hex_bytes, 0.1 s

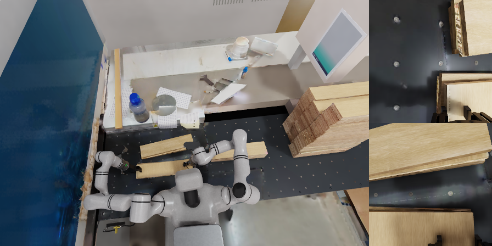R 1 1236 364, -19 98 11, 98 18 12, 52. L -337 1235 327, 29 96 2, 95 -29 12, 32. Camera 1288, -2 87 49, 100 2 0

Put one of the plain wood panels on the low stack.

8067FC7EE80080080032B8028057EA800800800802
